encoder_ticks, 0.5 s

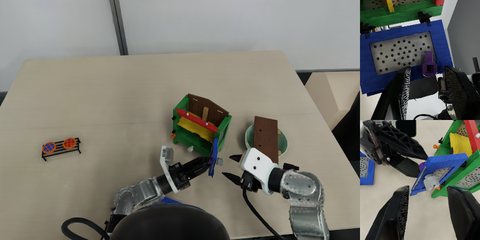R joints -22 -42 -17 -37 6 54 72, 286 -136 161, 55 67 -50, 83 -48 27, 39. L joints -34 -1 3 20 -81 57 -17, 316 -84 135, 39 -89 24, -21 17 96, 36. Camera 19 2 671, 63 -3 -78, -2 -100 2
1803,1566,1858,1624,2117,2660,2863,39,1658,2038,2077,2272,1131,2695,1858,36

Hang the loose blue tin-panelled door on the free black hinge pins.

1954,1603,1830,1617,2111,2536,2869,81,1673,2072,2090,2250,1108,2724,1858,36
